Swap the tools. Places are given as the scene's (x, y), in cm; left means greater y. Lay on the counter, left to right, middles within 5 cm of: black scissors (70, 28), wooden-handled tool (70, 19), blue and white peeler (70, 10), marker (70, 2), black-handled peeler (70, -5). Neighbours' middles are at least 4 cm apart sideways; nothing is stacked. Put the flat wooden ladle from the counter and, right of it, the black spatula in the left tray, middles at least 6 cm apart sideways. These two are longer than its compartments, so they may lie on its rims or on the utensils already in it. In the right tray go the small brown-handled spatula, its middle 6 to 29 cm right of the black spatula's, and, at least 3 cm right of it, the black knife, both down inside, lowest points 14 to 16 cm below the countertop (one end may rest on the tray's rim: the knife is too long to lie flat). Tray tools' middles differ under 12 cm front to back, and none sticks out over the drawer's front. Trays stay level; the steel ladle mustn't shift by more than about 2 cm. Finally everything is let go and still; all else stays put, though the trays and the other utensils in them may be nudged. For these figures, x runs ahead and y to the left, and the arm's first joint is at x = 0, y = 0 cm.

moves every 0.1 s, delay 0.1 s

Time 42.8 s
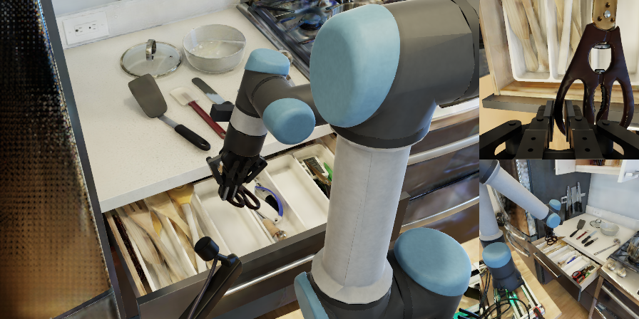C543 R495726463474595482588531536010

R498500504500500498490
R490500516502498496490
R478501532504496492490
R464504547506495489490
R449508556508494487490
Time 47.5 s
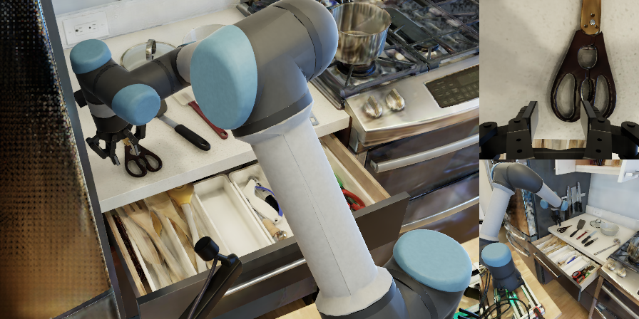C543 R438733501508599514584486553040

hold
R505499508499499500500
R517498529497497502500
R534496555495495504500
R550495574494494507500
R558495577495493507500
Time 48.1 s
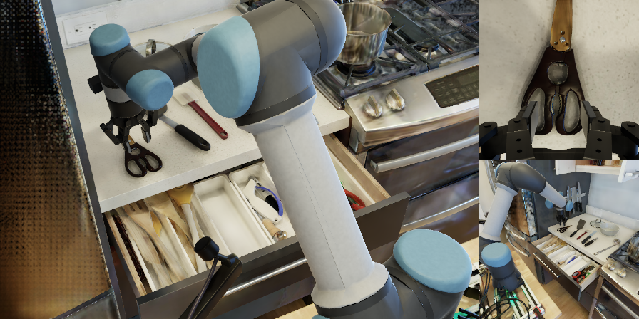C543 R448731517503600509581492558040

R555496567496494507500
R539498545497495505500
R519501521498498502500
R505503505
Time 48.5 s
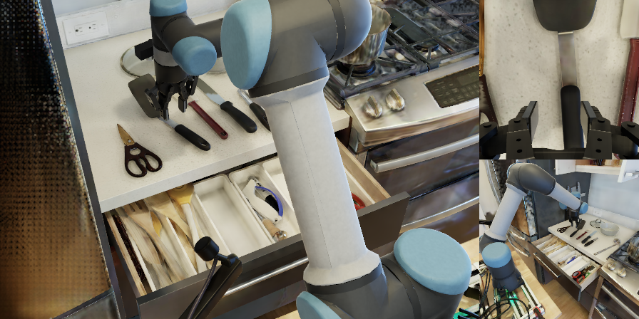C543 R464729536495600505578500563040

R500504500
R500504500
R500504500
R500503500
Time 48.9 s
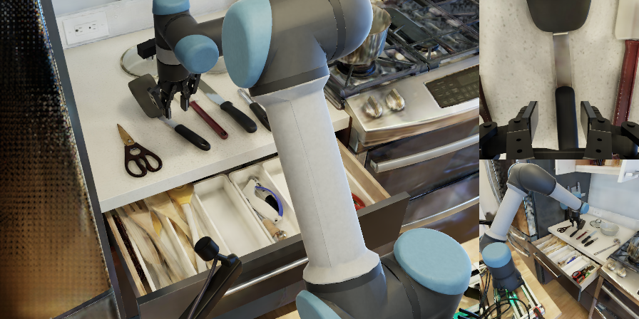C543 R464730536496600505578500563040

hold
hold
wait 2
R502505500500499500500
R505510499500497500500
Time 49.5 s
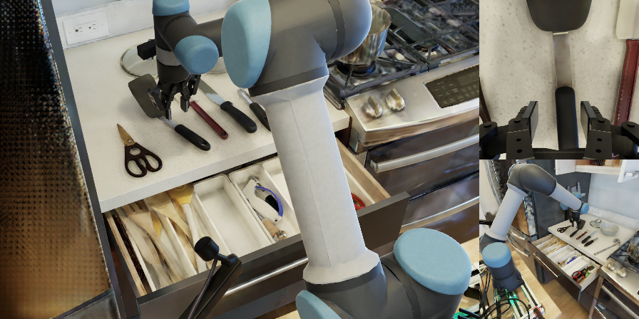C543 R464730536496600505578500563040

R507514499500496500500
R507514499500497500500
R506515500500498500500
R505515499500498500500
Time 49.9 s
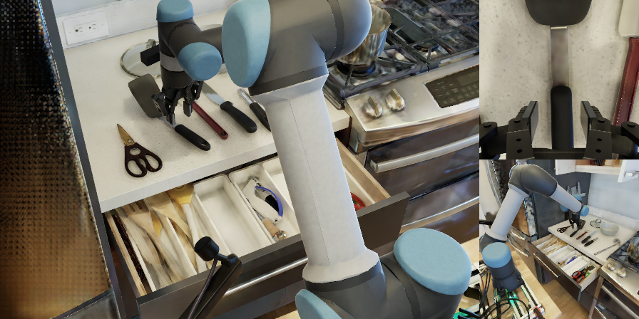C543 R466735536496600505575500566040

R503516499
R502516499
R501517499
R502517499
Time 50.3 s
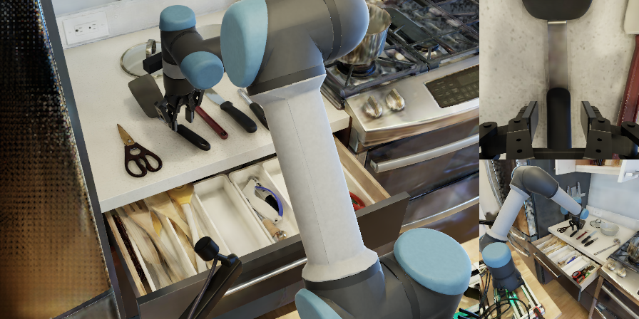C543 R466740536496600505574500567040

R501512499
R501506499
R501502499
hold
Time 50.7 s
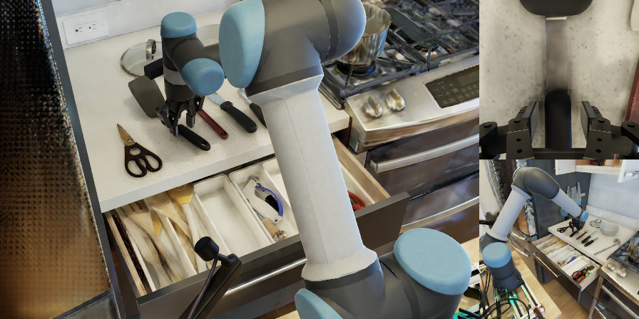C543 R467743536496600505574500567040

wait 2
R500499499500500501460
R500498500500500500460
R500498500500500500461
R500497501500500500476
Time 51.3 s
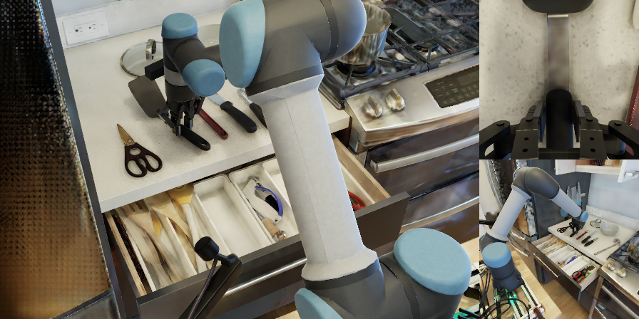C543 R467743535496600505574500567025

R502484495500500500475
R505469490500500500475
R508461485
R508464484
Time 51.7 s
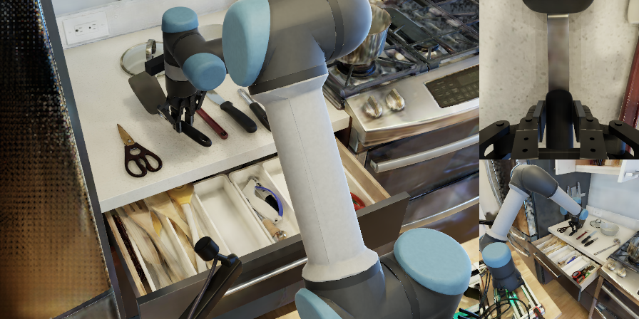C543 R468736532496600504574500567025

R505478489
R502488496
R500497500
R500497500
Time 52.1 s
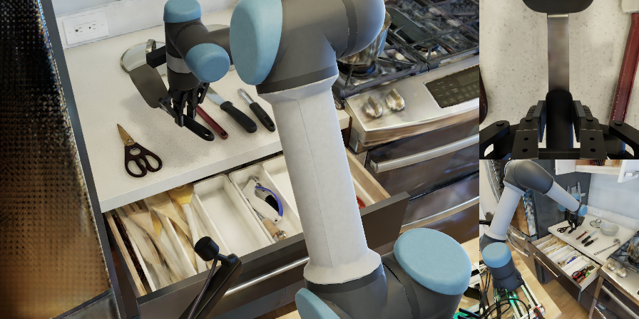C543 R470731530496600504574500567025

R500497500
R500496500
R500497500
hold
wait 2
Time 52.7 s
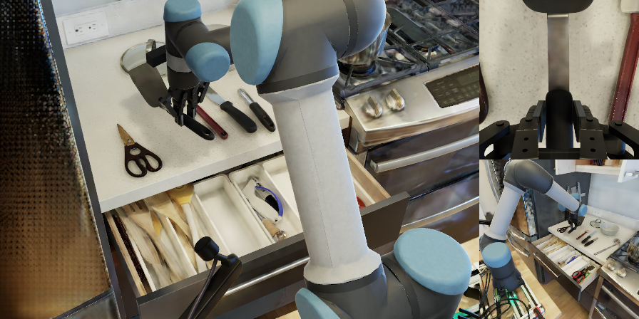C543 R470730530496600505574500567025

R503500496
R512501483498502499490
R525502465496505498490
R537502447494508496490
R546504432493509495490
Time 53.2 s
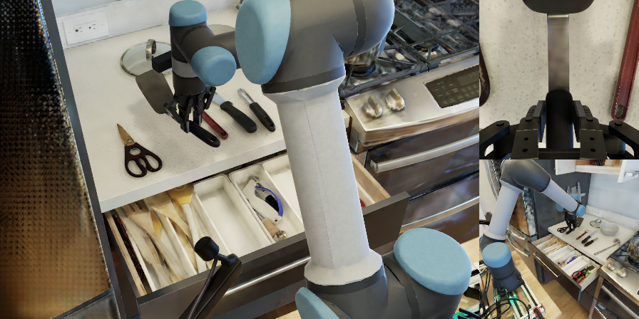C543 R477731518498600500577501563025

R552506421492510494490
R554508413491511494490
R553509412492511494490
R549510415492510494490
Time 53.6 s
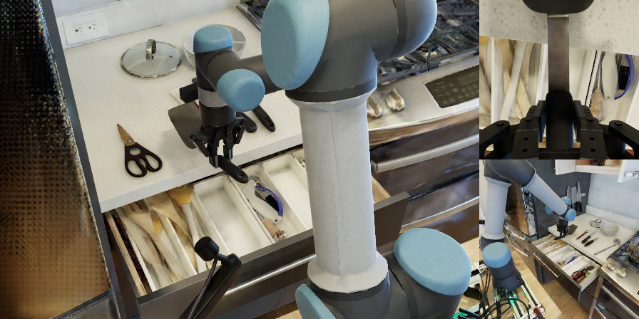C543 R496734487505599489585501552025

R543510425494509495490
R533509440495507496490
R521506462497504498490
R509503484
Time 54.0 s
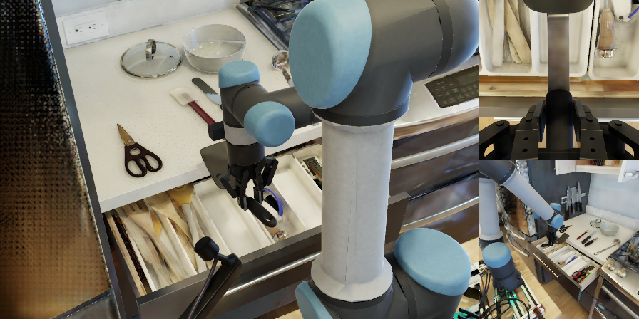C543 R509737464509598482590500545025

R503501497
hold
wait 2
R500506500498501499490
R500512501496501498490
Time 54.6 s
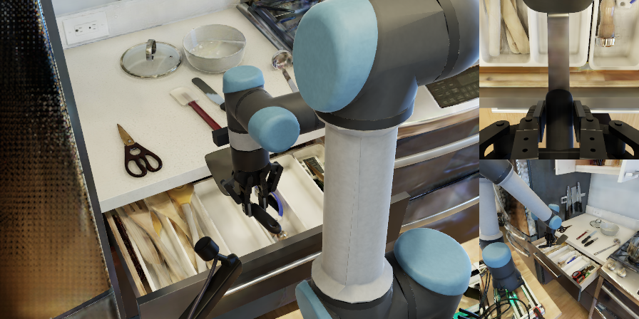C543 R510737463509598481590500544025

R499516501494501497490
R499515502494500497490
R499515502494500497490
R499515502495500497490
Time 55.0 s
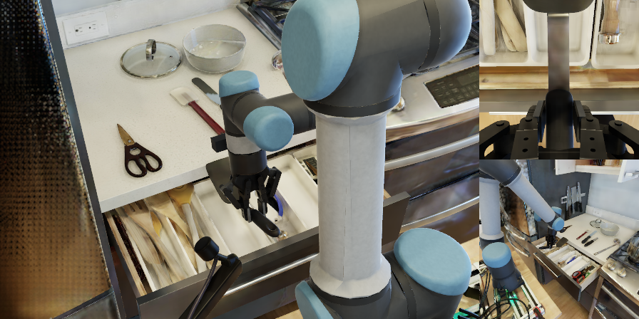C543 R510743464512596474590500543025

R499516501495500497490
R499515501495500497490
R498515502495500498490
R498515503495500498490
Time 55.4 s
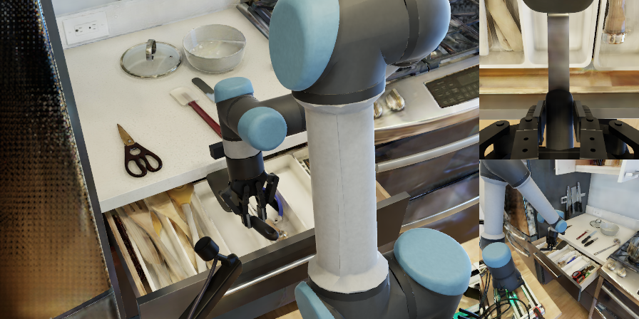C543 R509748464516593468590500543025

R497515505496500498490
R496514506496500498490
R495512508
R495511509
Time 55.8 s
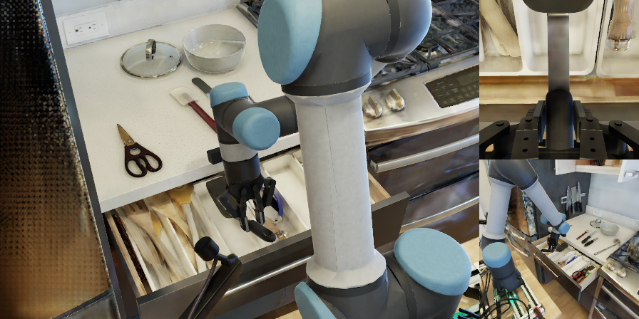C543 R508753466517592464590500543025

R494510511
R493509512501500500490
R493508513
R493507512502500501490
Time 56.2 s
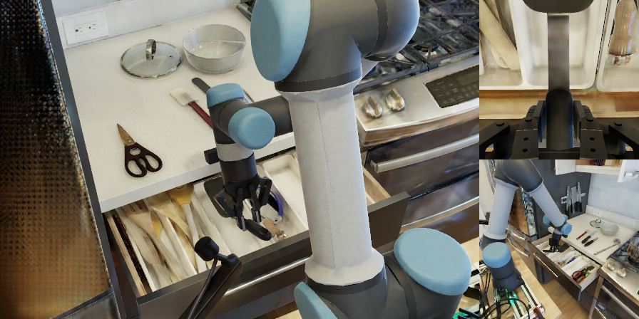C543 R506756470517592464590500543025

R493507513
R493508513502500501490
R493508514
R493508513502500501490
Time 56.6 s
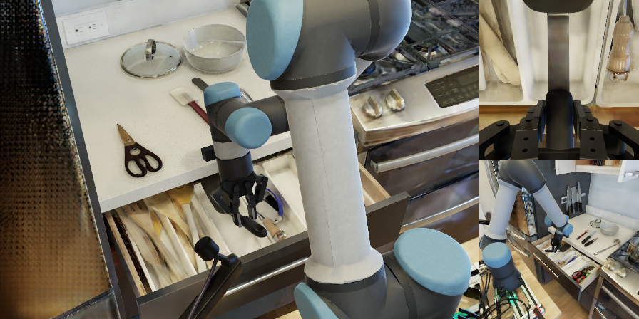C543 R504758475516593466590500543025

R493507513502500501490
R493508512502500501490
R493509512503500502490
R493510511504500502490
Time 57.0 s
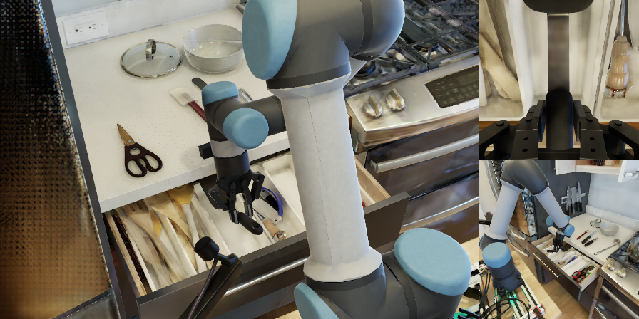C543 R502761479515594469590500543025

R493511510505500503490
R494513509505500503490
R495514507507500503490
R497515506508500503490
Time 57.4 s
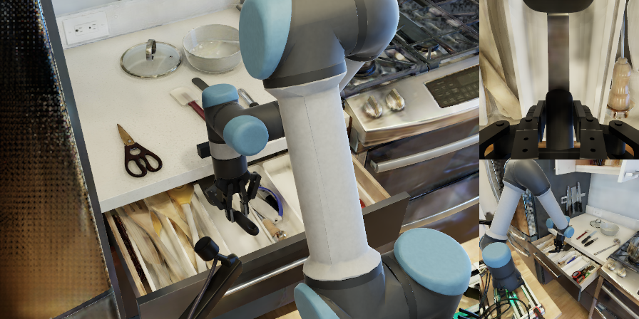C543 R500764483511596476590500543025

R498516504508500504490
R498517504508500504490
R498517503509500504490
R498517503509500504490
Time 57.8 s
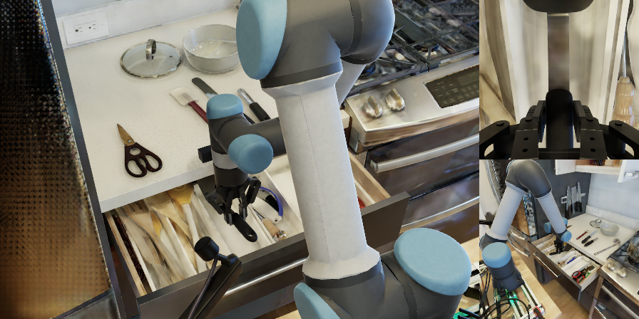C543 R499770485506599489591500543025

R498517502508500504490
R498517501508500504490
R499517501508500504490
R499517501507500504490
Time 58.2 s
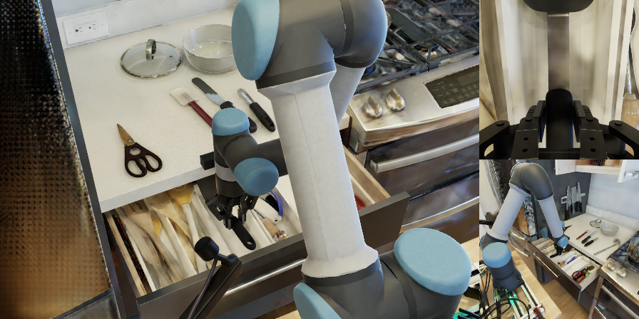C543 R499776486500600500591500542025

R499517500506500504490
R499517500506500503490
R500511499504500502490
R500506499
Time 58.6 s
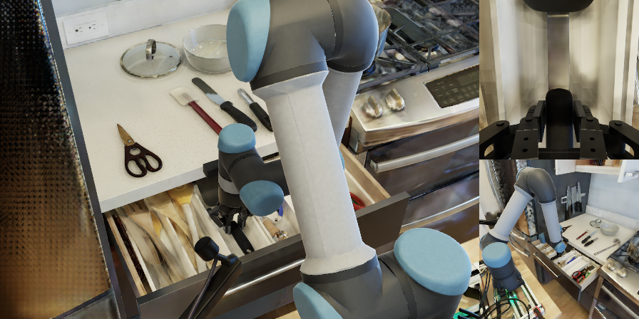C543 R498780487497600507591500542025

R500502498
hold
R500501499500500500514
R500501499500500500505
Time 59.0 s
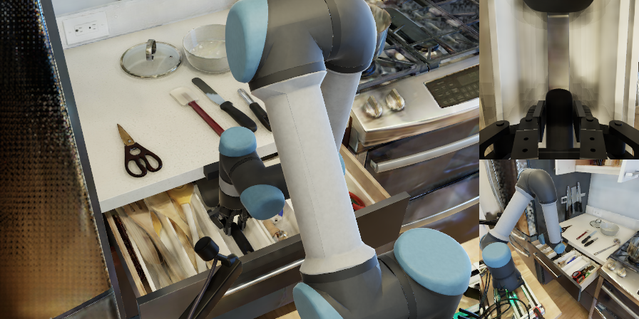C543 R498780487497600507591500542025

R500501499500500500505
hold
hold
hold
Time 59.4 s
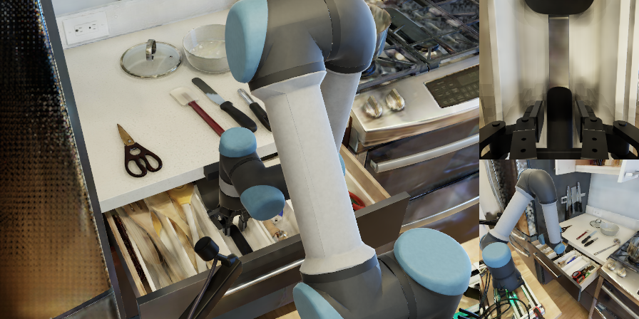C543 R498781486497600507591500542030

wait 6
R500490500
R500479500
R500466501
R500461501
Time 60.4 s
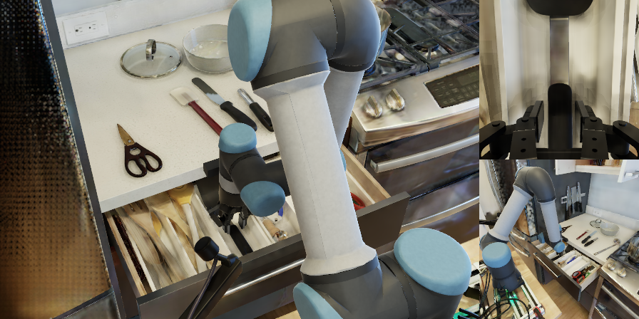C543 R498775486497600506591500542030

R500464501500500500483
R500470501500500500483
R500483501500500500484
R500492501
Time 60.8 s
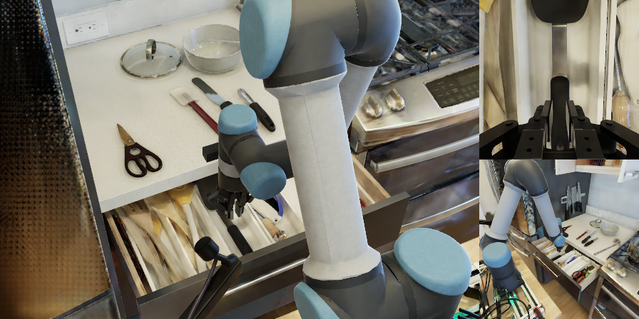C543 R498764486497600506591500542013

hold
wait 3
R503500503501499498500
R511503510505499493500
R521507518509498486500
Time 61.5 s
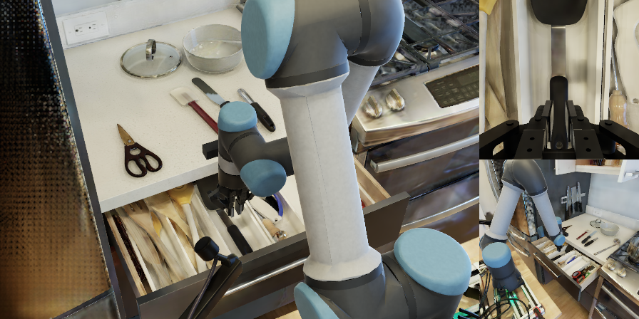C543 R500764487500600508590497543013

R530508526513498480500
R534505530515497476500
R534500531517498476500
R529495528516498478500
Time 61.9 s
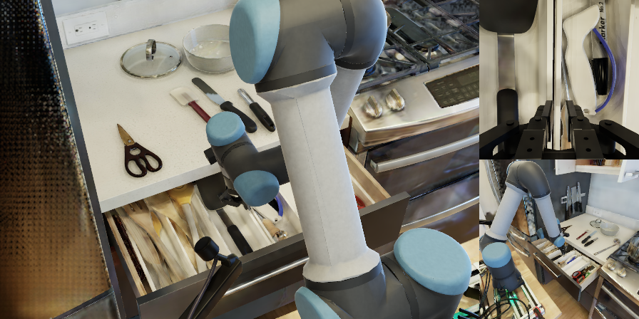C543 R512766497527593526583464542013

R523493522513499482500
R514494514509500488500
R506497506504500494500
R500500502
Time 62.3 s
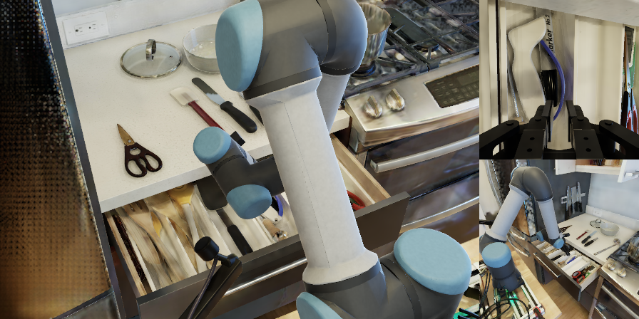C543 R518764503542583537575445537013

hold
R499500502
R499500502
hold
hold
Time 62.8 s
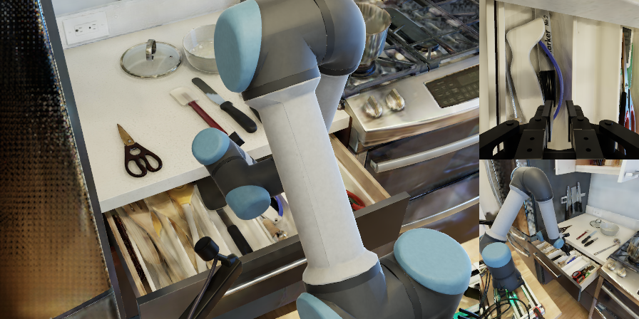C543 R518764503542583537575445537013

hold
hold
R502504501503501499500
R503508503506503497500
R504512503508504496500
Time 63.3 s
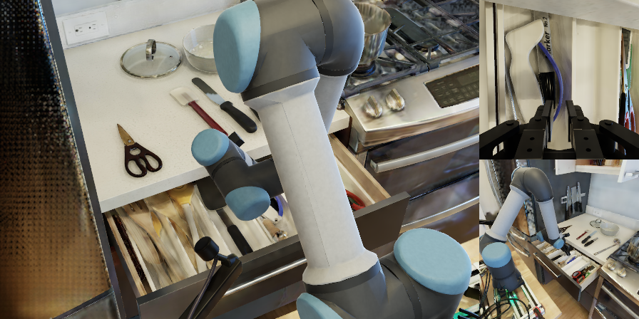C543 R518766504544580540575442533013

R504512503509504495500
R505512504508503496500
R505512505507503496500
R506512505504502497500
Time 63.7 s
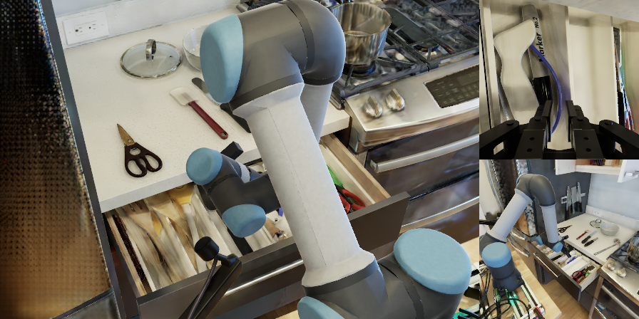C543 R520770505550574545573436525013

R506511505503501498500
R507510506
R507510507
R505507505
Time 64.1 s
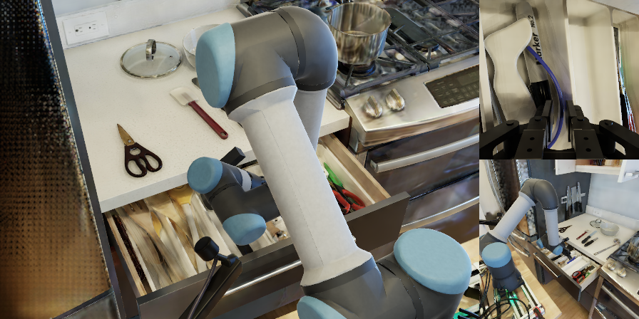C543 R522774507551572547572434522013

R502503502
hold
hold
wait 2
R500500499500500500487
